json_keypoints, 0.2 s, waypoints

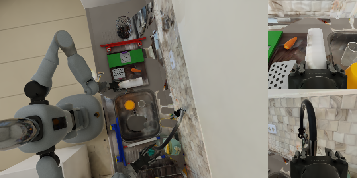R 643 -253 356, 88 41 -26, 42 -91 0, 51. L 521 190 41, 77 0 -64, 1 -100 0, 52. Camera 537 16 1456, 3 9 -100, 98 -19 1
{"right": {"points": [537.8, -302.2, 386.8, 628.0, -221.0, 356.2, 657.9, -285.3, 356.0]}, "left": {"points": [428.9, 189.6, 118.1, 521.4, 154.3, 41.4, 520.9, 225.9, 41.3]}}

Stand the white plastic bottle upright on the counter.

{"right": {"points": [511.5, -309.6, 393.2, 601.0, -227.9, 362.5, 631.2, -291.1, 362.4]}, "left": {"points": [429.6, 191.4, 144.7, 521.4, 177.2, 67.2, 521.1, 207.0, 67.2]}}
